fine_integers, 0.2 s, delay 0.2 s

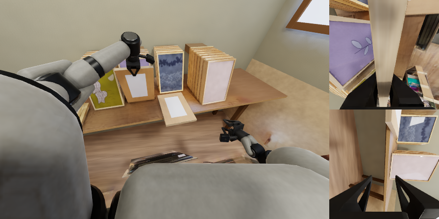R 452 -309 30, 89 31 -33, 31 10 94, 58. L 634 234 268, 22 16 -96, -94 -22 -25, 18. Base. Camera 66 59 553, 70 0 -71, 0 -100 0
45237,-30913,2956,12399,17314,12356,5810,63382,23356,26807,-22649,17750,-1106,1785,0,0,0

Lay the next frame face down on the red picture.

45238,-30904,2955,12394,17314,12367,5964,63298,23090,26846,-22631,17871,-1037,0,0,0,0
